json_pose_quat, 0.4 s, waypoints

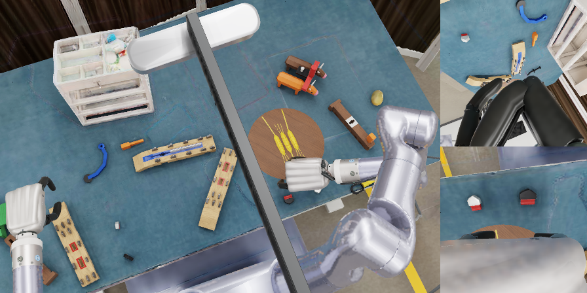R 249 -253 53, 12 0 -99, 10 99 1, 55, tips -17 91 123, -32 131 144, -31 74 86, -43 74 67, -58 71 57. L 365 319 206, 25 -64 -73, 93 -4 35, 28, tips 20 96 117, 44 115 141, 34 77 77, 47 83 63, 62 81 51. Camera -24 59 1262, 33 -12 -94, -35 -94 0
{"right": {"position": [0.249, -0.253, 0.053], "rotation": [0.060, 0.052, 0.997, 0.001], "gripper": 0.055, "thumb": [-0.017, 0.091, 0.123], "index": [-0.032, 0.131, 0.144], "middle": [-0.031, 0.074, 0.086], "ring": [-0.043, 0.074, 0.067], "little": [-0.058, 0.071, 0.057]}, "left": {"position": [0.365, 0.319, 0.206], "rotation": [0.350, 0.710, 0.600, -0.119], "gripper": 0.028, "thumb": [0.020, 0.096, 0.117], "index": [0.044, 0.115, 0.141], "middle": [0.034, 0.077, 0.077], "ring": [0.047, 0.083, 0.063], "little": [0.062, 0.081, 0.051]}}

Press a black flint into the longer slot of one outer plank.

{"right": {"position": [0.242, -0.266, 0.052], "rotation": [0.067, 0.032, 0.997, 0.000], "gripper": 0.052, "index": [-0.032, 0.132, 0.144]}, "left": {"rotation": [0.350, 0.710, 0.600, -0.120], "gripper": 0.033, "index": [0.044, 0.114, 0.141]}}
